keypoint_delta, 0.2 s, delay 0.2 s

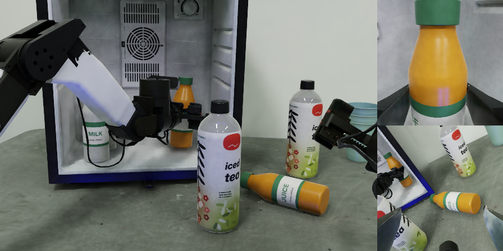R 229 169 541, -11 22 97, 86 51 -2, 88. L -13 209 967, 32 9 94, 94 4 -33, 56. Camera 346, 0 25 97, 100 0 0

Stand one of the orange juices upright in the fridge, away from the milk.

R500500500 L502507509489479504515483495
